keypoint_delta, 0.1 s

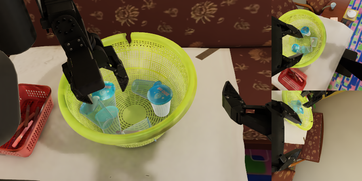R 176 413 351, -16 28 95, 99 -1 17, 108. L -129 497 399, 10 99 4, -95 11 -30, 74. Camera 698, -9 77 63, 99 12 0

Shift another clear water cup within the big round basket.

L538546491494499497503500499
